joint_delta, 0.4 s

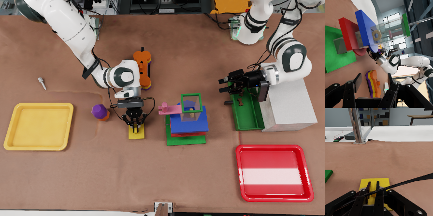R joints 18 43 21 -110 -131 135 144, 618 -140 37, 86 6 -50, 7 -100 0, 17. L joints 7 5 -10 -144 -92 107 74, 459 264 227, 14 -97 -21, -22 -24 95, 62. Camera 874 25 1039, -35 -3 -93, -1 100 -2

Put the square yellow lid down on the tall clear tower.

R494455506478527517479483 L500500500500500500500499
